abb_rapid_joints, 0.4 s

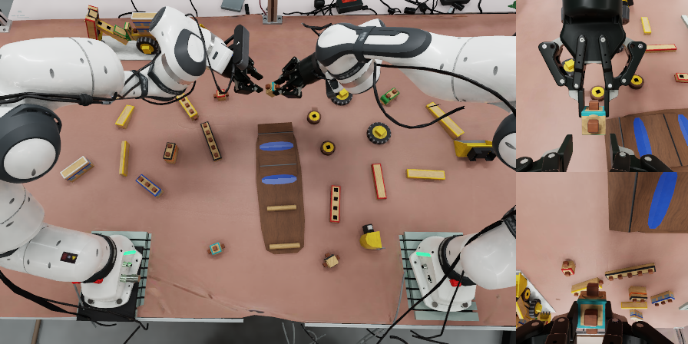R joints 19 25 21 -110 61 149 76, 514 -9 204, 1 72 -69, -100 1 0, 31. L joints -11 21 -26 -112 -50 146 95, 517 49 227, -1 -67 -74, -100 1 0, 44. Camera -49 27 1057, 31 3 -95, 0 -100 -3
T_ROB_R: MoveAbsJ [19.0,24.9,21.3,-109.6,61.3,149.5,76.2], vmax, fine, tool0;
T_ROB_R: g_MoveTo 31.0;
T_ROB_L: MoveAbsJ [-11.3,20.5,-25.7,-112.4,-49.5,146.3,94.6], vmax, fine, tool0;
T_ROB_L: g_MoveTo 44.1;

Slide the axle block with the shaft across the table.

T_ROB_R: MoveAbsJ [19.8,22.9,23.1,-114.3,60.8,151.3,71.8], vmax, fine, tool0;
T_ROB_R: g_MoveTo 0.4;
T_ROB_L: MoveAbsJ [-11.3,20.6,-25.7,-112.3,-49.5,146.3,94.6], vmax, fine, tool0;
